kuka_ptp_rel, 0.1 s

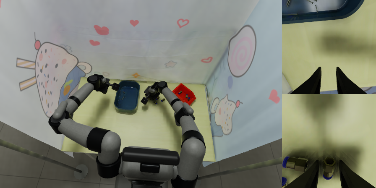R joints -46 1 -46 -44 -56 -27 -70, 531 -14 12, 0 0 -100, 54 84 0, 30. L joints -53 61 -53 -95 -13 13 -75, 478 309 153, 1 0 -100, -99 13 -1, 22. Camera -100 34 1182, 49 2 -87, 8 -100 2

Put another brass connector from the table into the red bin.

R: PTP_REL {A1 -0.02, A2 -0.04, A3 0.20, A4 0.21, A5 -0.12, A6 -0.18, A7 0.02}
R: GRIP(31.0)
L: GRIP(21.2)
